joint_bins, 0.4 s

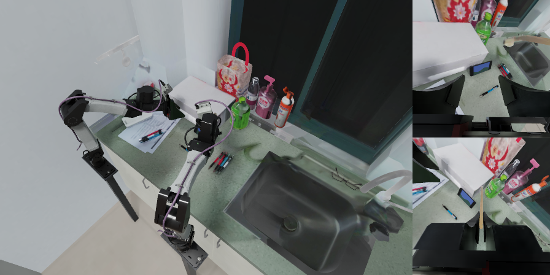R joints 22 82 72 -10 -13 -24, 409 -121 479, 77 55 -33, 63 -71 31, 7. L joints -20 88 53 21 11 -15, 429 112 394, 83 -50 -24, -43 -85 30, 87. Camera -149 -566 1312, 46 40 -79, 65 -76 0

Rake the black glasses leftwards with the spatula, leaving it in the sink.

111 142 134 140 144 137 1 139 127 145 95 129 136 255
